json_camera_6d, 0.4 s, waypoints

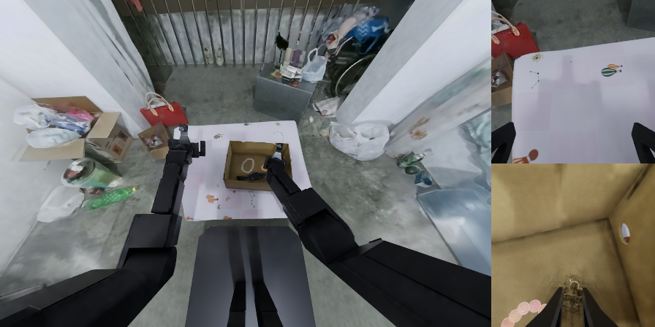R 159 -1 760, 19 -6 98, 95 27 -16, 16. L -252 -96 636, -10 -46 88, 99 5 14, 99. Base. Camera 688, 0 -50 -87
{"right": {"position": [0.159, -0.001, 0.760], "rotation": [0.250, -0.962, -0.109, 0.950, 0.266, -0.162], "gripper": 0.016}, "left": {"position": [-0.252, -0.096, 0.636], "rotation": [0.105, -0.885, -0.454, 0.990, 0.048, 0.135], "gripper": 0.099}, "base": [0.000, 0.000, 0.000]}

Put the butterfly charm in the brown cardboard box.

{"right": {"position": [0.159, 0.001, 0.763], "rotation": [0.272, -0.958, -0.095, 0.945, 0.285, -0.163], "gripper": 0.030}, "left": {"position": [-0.252, -0.096, 0.637], "rotation": [0.102, -0.884, -0.455, 0.990, 0.046, 0.132], "gripper": 0.099}, "base": [0.000, 0.000, 0.000]}
